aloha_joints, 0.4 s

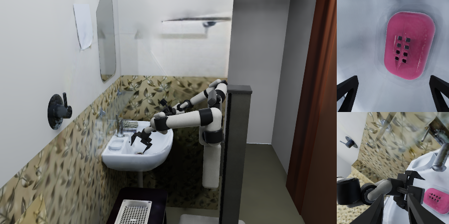R joints -90 97 -107 -101 118 7 -68, 400 -298 139, 62 78 8, 57 -38 -73, 28. L joints -82 3 -82 -93 28 75 -23, 500 -91 -21, 46 6 -88, -88 11 -46, 89. Torso joints 417. Base. Camera 31 1564 849, 15 -93 -34, -99 -16 0
[-1.430, 0.049, -1.423, -1.615, 0.487, 1.312, -0.401, 0.98, -1.579, 1.685, -1.862, -1.755, 2.055, 0.123, -1.186, 0.31, 0.417, 0.000, 0.000, 0.000]

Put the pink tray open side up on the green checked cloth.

[-1.543, -0.080, -1.511, -1.377, 0.484, 1.182, -0.719, 1.00, -1.577, 1.685, -1.862, -1.755, 2.055, 0.123, -1.186, 0.31, 0.417, 0.000, 0.000, 0.000]
